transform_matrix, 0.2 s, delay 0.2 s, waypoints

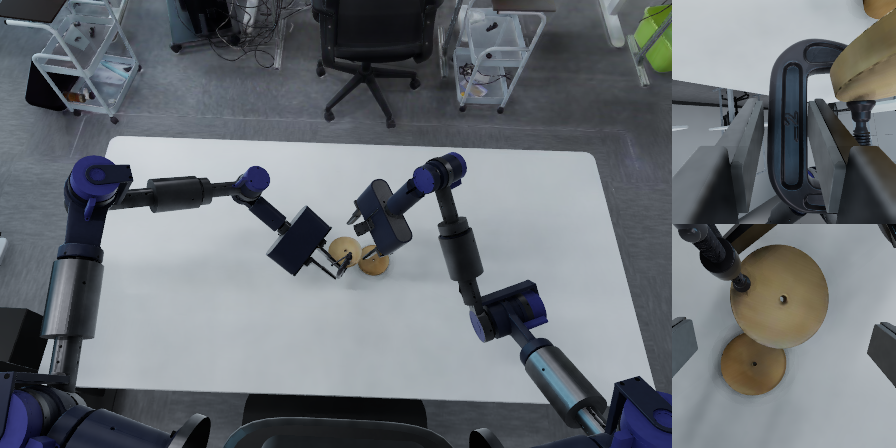R 495 -37 174, -3 37 -93, 88 44 15, 90. L 427 22 113, -43 -75 -49, 83 -55 11, 23. Camera 17 15 1236, 44 1 -90, 5 -100 1
right matrix: -0.466 0.885 -0.025 0.495 0.816 0.440 0.375 -0.037 0.343 0.154 -0.927 0.174; gripper: 0.090
left matrix: 0.352 0.830 -0.433 0.427 0.362 -0.547 -0.755 0.022 -0.863 0.109 -0.493 0.113; gripper: 0.023

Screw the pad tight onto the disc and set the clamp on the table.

right matrix: -0.465 0.885 -0.024 0.491 0.815 0.439 0.379 -0.038 0.346 0.157 -0.925 0.200
left matrix: 0.352 0.830 -0.433 0.427 0.361 -0.547 -0.755 0.022 -0.864 0.110 -0.492 0.113; gripper: 0.000
